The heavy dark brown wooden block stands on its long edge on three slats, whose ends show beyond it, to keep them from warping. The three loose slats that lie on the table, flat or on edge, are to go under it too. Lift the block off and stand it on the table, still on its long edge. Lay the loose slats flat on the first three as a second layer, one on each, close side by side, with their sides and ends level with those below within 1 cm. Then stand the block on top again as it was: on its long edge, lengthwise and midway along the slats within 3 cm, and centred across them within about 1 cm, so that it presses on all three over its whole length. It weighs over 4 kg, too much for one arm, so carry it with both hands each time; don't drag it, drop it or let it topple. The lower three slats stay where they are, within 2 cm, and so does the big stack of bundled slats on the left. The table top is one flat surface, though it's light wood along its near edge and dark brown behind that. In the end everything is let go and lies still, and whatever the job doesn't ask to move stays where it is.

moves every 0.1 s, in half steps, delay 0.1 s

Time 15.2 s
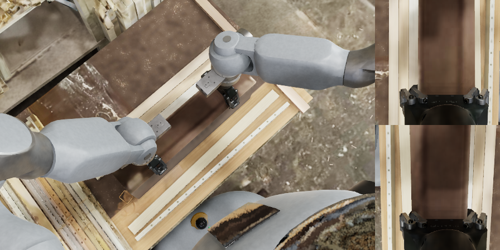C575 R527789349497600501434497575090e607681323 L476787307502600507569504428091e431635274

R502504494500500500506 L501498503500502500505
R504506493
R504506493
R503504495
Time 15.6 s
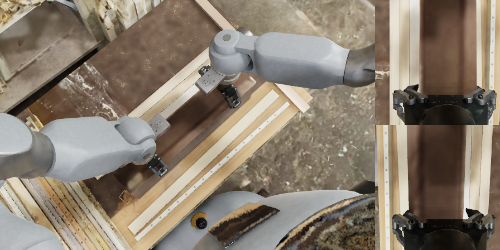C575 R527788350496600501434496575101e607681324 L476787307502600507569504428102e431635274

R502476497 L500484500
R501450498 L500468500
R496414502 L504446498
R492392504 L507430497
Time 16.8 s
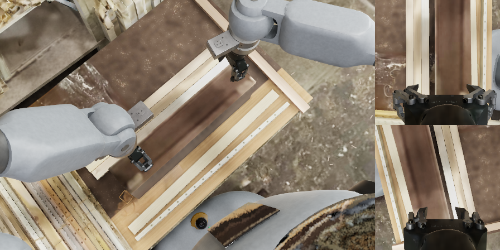C575 R532764360490600502457494590060e618672325 L467763306502600507568504427102e424612268

R532504560500538507500 L446502498
R535506559499538504500 L448502499
R532504560498538506500 L447500501e495484489
R524506551498540511500 L447500501e494484491
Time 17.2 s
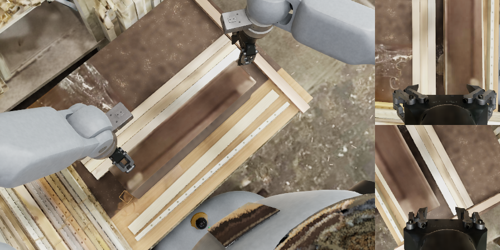C575 R539765372487599506482492598060e620676320 L456763306502600507568504427102e421609265

R527508554499540509500 L445502500
R523508549498540511500 L446502498
R521512548498540511500 L445502500
R519518544498540511500 L445504500
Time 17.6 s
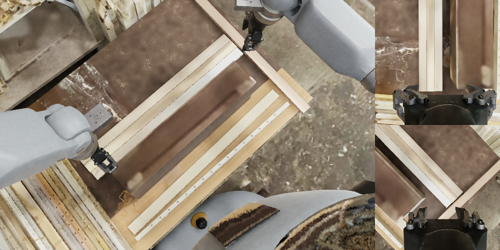C575 R544766383484598510510491599060e612690308 L446763305502600507568504427102e420607263

R515530539496538509485 L448510499
R514540538496536509485 L448514499
R509552534498534511489 L452522497501498498500
R505560532499532509500 L453528495501498496500
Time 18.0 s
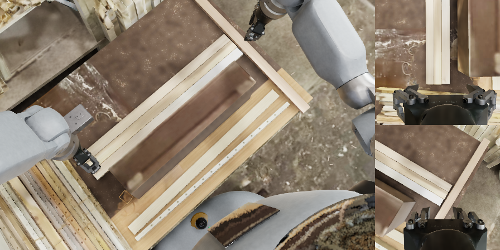C575 R547772391481597514535493593047e598699302 L435765305502600508568504427102e417608261

R505568525497532508500 L457532493
R502568523497532508500 L456534497501500498500
R501568520497532508500 L462536496501500496500
R500566519497530508500 L461538494
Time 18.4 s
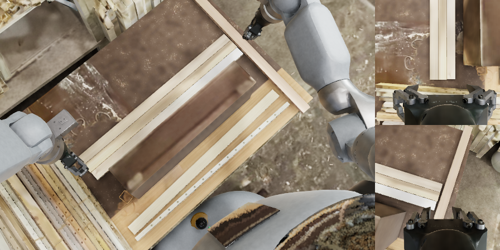C575 R549785397480596519556495583046e587703299 L427772304505600508569503427102e416613259

R497542508497518505500 L473524497
R497536508497514505500e453500505 L479520498501500498500e491522489
R499536516499518504500e450498507 L481520500e491524489
R493540510498518506500 L479522496
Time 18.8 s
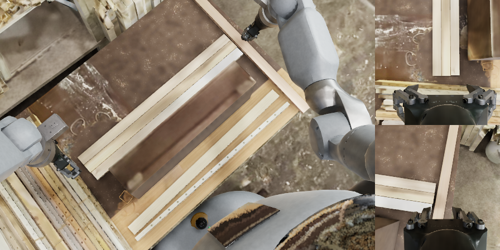C575 R549794401480596521567497574046e578703300 L422777304506600508569502427102e414618258

R495530504497512505500 L488514500501502498500
R497522505498510503500 L491512499
R496518507501510503500 L489510498
R493518503499508502500 L491510496499500497500
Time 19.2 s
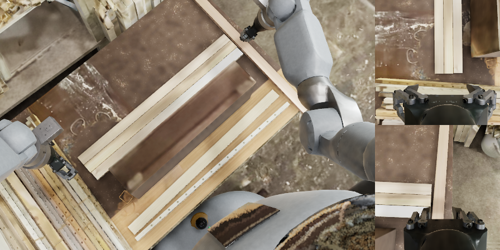C575 R550799403480595523574499568046e573702302 L419780304506599509568502427102e414622257

R494516501498506503500 L492508497
R495514504499506504500 L492510497
R498514503499506502500e478496507 L495510497
R496516502499506502500e477494509 L495508497
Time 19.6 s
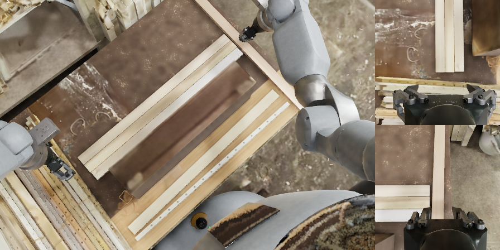C575 R550802404480595523577500564046e571701303 L417781303507599509568501427102e414623257

R489508502 L497504498
R494504498
R496500499
R496500499 L502502497
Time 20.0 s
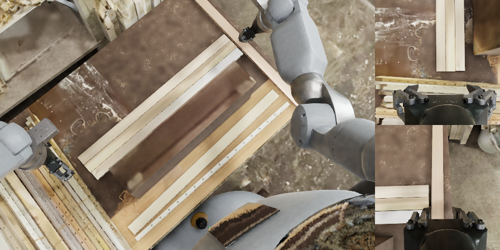C575 R549804404480595524578501563046e569701304 L417782303507599509568501427102e414624257

hold
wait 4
R510504481
R521510464
R531518449
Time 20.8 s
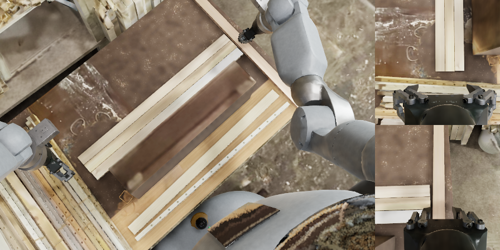C575 R550804402480595524578501563046e570702302 L417782303508599509568501427102e414624257

R533516450
R522524467
R513534484
R509530497
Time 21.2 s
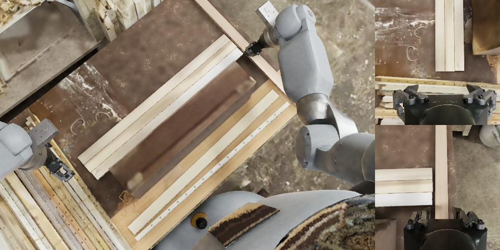C575 R554808394480595524578501563046e572705294 L417782303508599509568501427102e414624257

R511524502
R517510514
R521502516
R512498518
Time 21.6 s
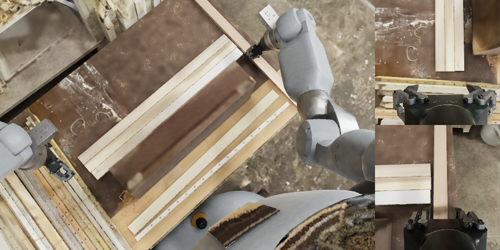C575 R555813394479595523578501563046e572704297 L417782303508599509568501427102e414624257

R504498519
R490498522
R485500523
R482500524
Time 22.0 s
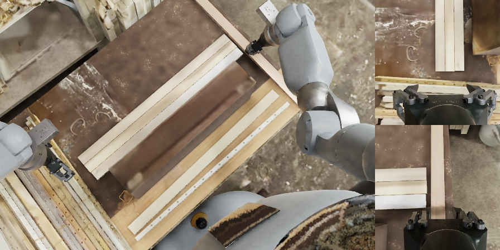C575 R555813399480595524578501562046e572702302 L417782303508599509568501427102e414624257

R485500523
R488498521
R496498514
R498500511
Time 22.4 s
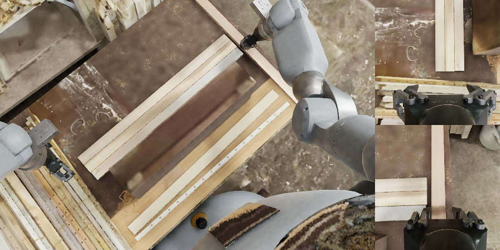C575 R551812403479595524578502562046e570699307 L417782303508599509568501427102e414624257

R498502511
R496500514
R497498512
R497498512
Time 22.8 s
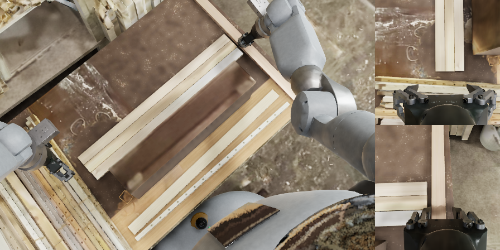C575 R549813405479595523578502562046e569698310 L417782303508599509568501427102e414624257

R499500509
R501500506500500500460
R506500502500500500460
R508500503501500498466
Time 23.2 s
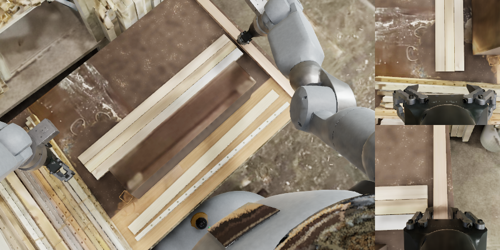C575 R548813406479595523578502563032e568696312 L417782303508599509568501427102e414624257

R508500503501500498471
R506498502501500498471
R504498501498500499471
R503500502
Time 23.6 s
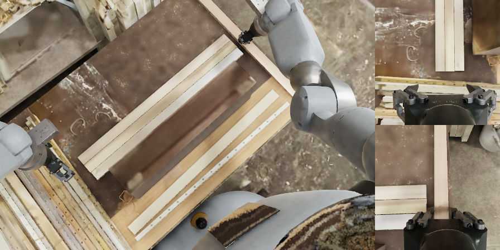C575 R549813406480595524578501562030e569697312 L417782303508599509568501427102e414624257

hold
hold
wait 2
R500476500
R500452500
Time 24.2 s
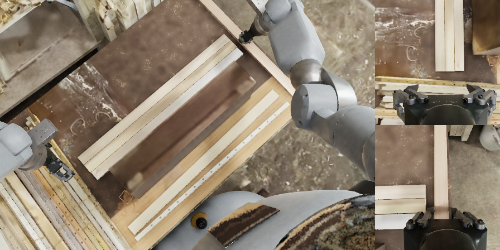C575 R549812406480595522578502562030e569696312 L417782303508599509568501427102e414624257

R493440507504496501490
R487444506504492501490
R483464501503480499490
R481482500502468501490
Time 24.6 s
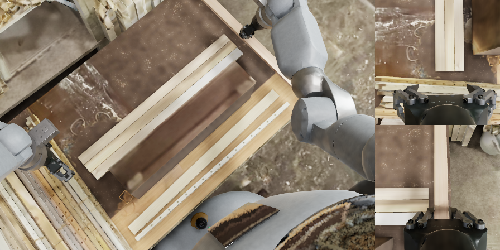C575 R549803406479595522576502564030e569699307 L417782303508599509568501427102e414624257

R483492496500464500490
R485496497499464497490
R474496495500464500490
R476498493500464500490
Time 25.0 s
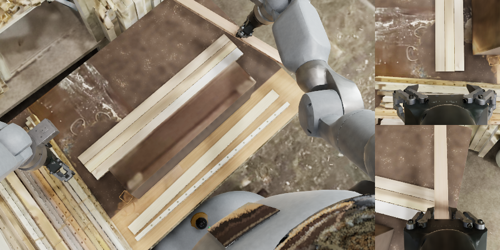C575 R544800405474595517555501583030e573697311 L417782303508599509568501427102e414624257

R477498492498464499490
R472498491498464499490
R469496489500464500490
R469498485500464500490
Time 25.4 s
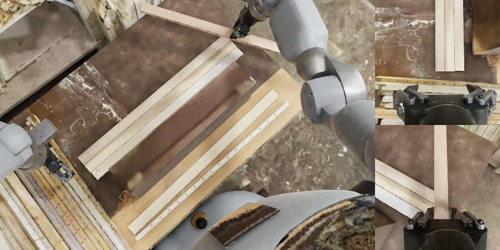C575 R539800404470595509531501595030e573694317 L417782303508599509568501427102e414624257

R463500480500466500490
R456498476500466500490
R447500468500464500490
R440500463500464500490e488494507
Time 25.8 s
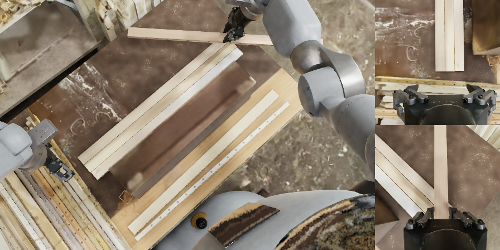C575 R532800400469595502506500600030e571691320 L417782303508599509568501427102e414624257

R438500459500464500490e488494507
R444502458500462500490
R442502457500464500490
R440500456500466500490
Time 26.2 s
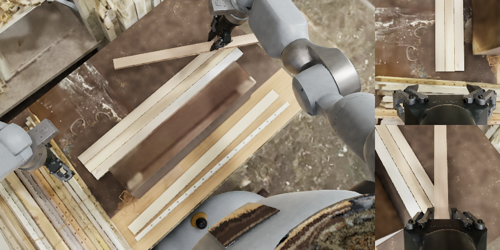C575 R521800392470595494480500598030e568690321 L417782303508599509568501427102e414624257

R440500456502470501490
R443500455502476501490
R444500451501480503490
R442502450501480503490
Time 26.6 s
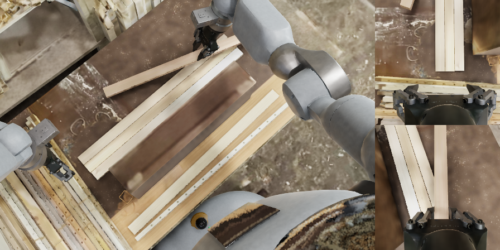C575 R510800384471595489462499592030e564691319 L417782303508599509568501427102e414624257

R445502449503480502490e501512484
R443500448503480502490e504512486
R454504450503480499490
R450502453502482501490
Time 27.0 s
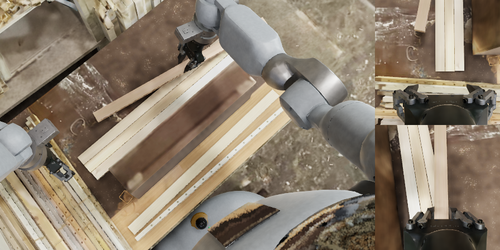C575 R501800376472595487451497587030e563693315 L417782303508599509568501427102e414624257

R443500448502482504490
R446502448501482503490
R467502466502488501490e499500502
R470502473502492501490e503496507
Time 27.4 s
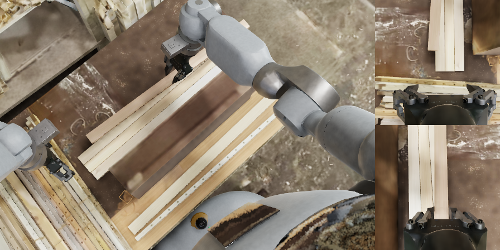C575 R490801365472595485440495580030e560695312 L417782303508599509568501427102e414624257

R479504481503490499490
R470500476502490501490
R473500480499494502490
R479502484
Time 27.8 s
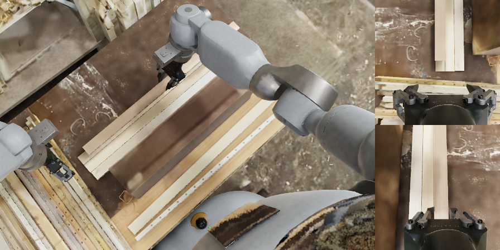C575 R486802361473595484435494576030e560695312 L417782303508599509568501427102e414624257

R484504487e500496507
R484504487e504496508
R491506492
R493506493
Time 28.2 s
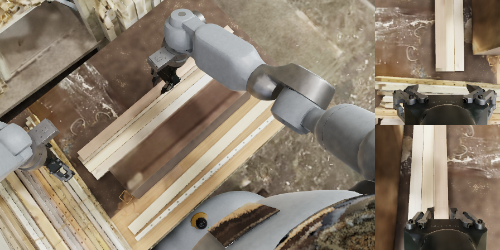C575 R482803358473595483435494576030e559694313 L417782303508599509568501427102e414624257

R489504491
R486502488
R490502493e503496507
R495502497e506496509
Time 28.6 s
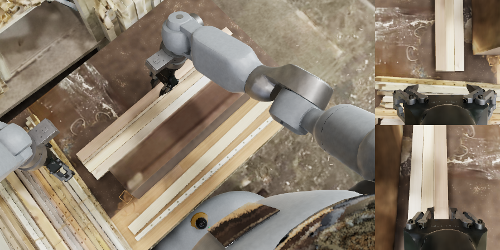C575 R481803357473595483435495576030e558694313 L417782303508599509568501427102e414624257

R505500503
R502500504
hold
hold
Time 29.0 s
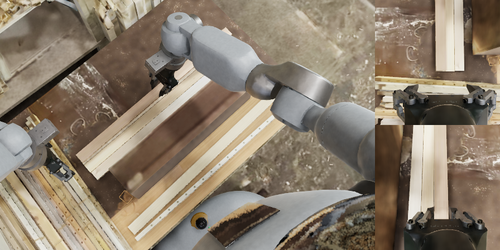C575 R481804357473595484435495576030e558693314 L417782303508599509568501427102e414624257

R497498498
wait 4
R497508498
R497516498
R499518497
R502514501
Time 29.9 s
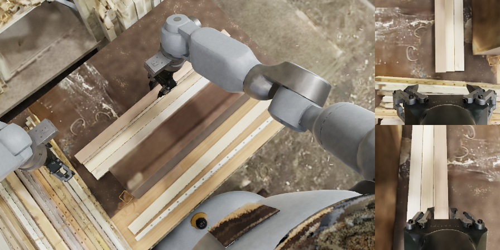C575 R480805356472595483435494576030e557693314 L417782303508599509568501427102e414624257

R502514501
R502514501
R503516499e494488513
R503512502e497490515
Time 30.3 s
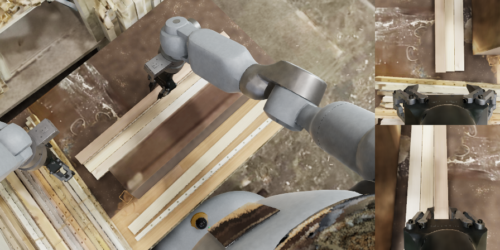C575 R479808356472594483435494576030e555692314 L417782303508599509568501427102e414624257

R512508508
R510504507
R505502503501502498517
R504500505501502498517
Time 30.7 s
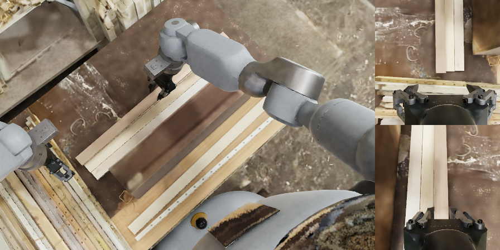C575 R479809356473595483435495576030e554691316 L417782303508599509568501427102e414624257

R502500504500500500514
R504502501500500500505
R504502501
hold
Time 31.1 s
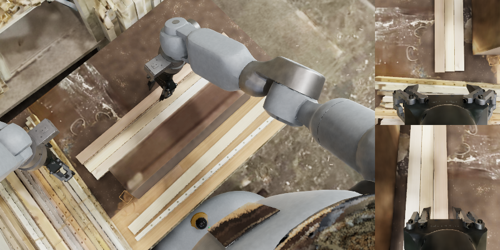C575 R480809356473595484435494576045e554691316 L417782303508599509568501427102e414624257

hold
hold
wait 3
R500474500 L507502493501500498460
R500448500 L514502486501500498460
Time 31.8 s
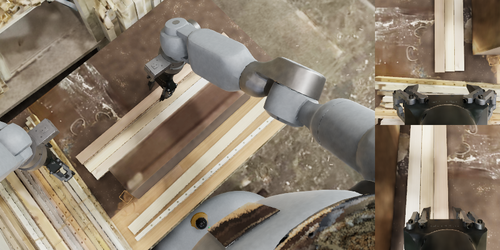C575 R480808356473595484435495576046e556691316 L417782303508599509568501427097e413624257

R511438519502500501514 L523502477501500498468
R525442531502498501514 L528502473498500499488
R524464525502500501510 L519502479
R529484529503500499500e528488523 L522500481
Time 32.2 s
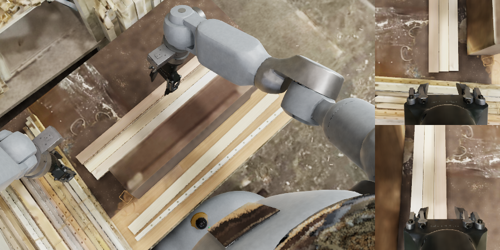C575 R483799359474595483435495576057e563692317 L420783299508599509568501427061e413624256

R542496535e526484526 L523500477503500499500
R562498555503500495500 L530502469e487500480
R560498554 L532504466
R556498549501502496500 L535502473
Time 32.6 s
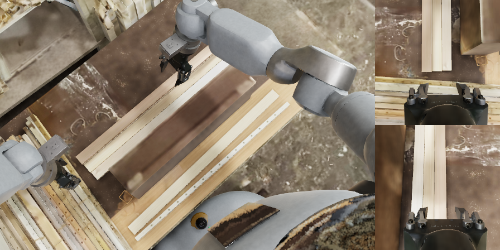C575 R492797366475595485435495576059e569690321 L424783294508599510568502427061e411623253

R560498551 L536502471499502497500
R557496552502500497500 L534502470
R560498551 L531502470
R558498550501502496500 L531502468501500498500e489504481
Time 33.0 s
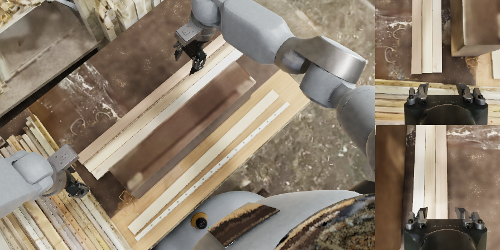C575 R502796374476596485435496576059e572688324 L430784290509599510568501427061e410623252

R560498551 L530502469e487506477
R558498550502502497500 L533504469
R560498551 L538502472501502496500
R561498550502502497500 L533502469
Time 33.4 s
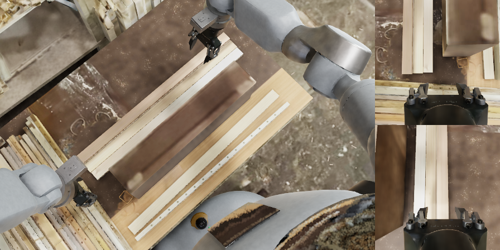C575 R514796385478597486435496576059e573684328 L436784283510599511568501427061e408624248

R560498551502502494500 L531504468
R563498546 L534504467
R562498541501502496500 L534502467
R572500526 L531502468501500498500e492510480
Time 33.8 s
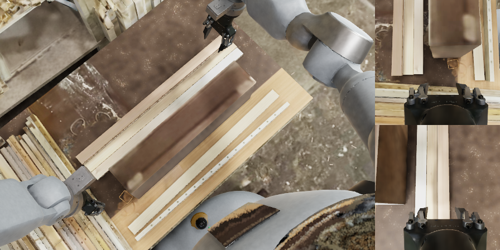C575 R524795393480597487435497576059e572680332 L441785279511599512568501427061e407625247

R577500517503502495500 L531504468e490512479
R574504494 L533504469
R563504474501498498500 L535502473501502496500
R554504459499498497500 L531504470
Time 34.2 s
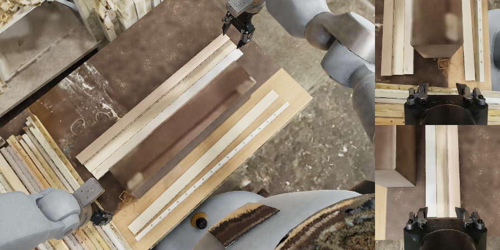C575 R540796395483598488436498577059e583680331 L447785272512599512568501427061e406627244

R549504451 L530508469
R541504445501498498500 L533508469
R543504442 L533510469501500498500e495522485
R540504440 L530510469e495524482
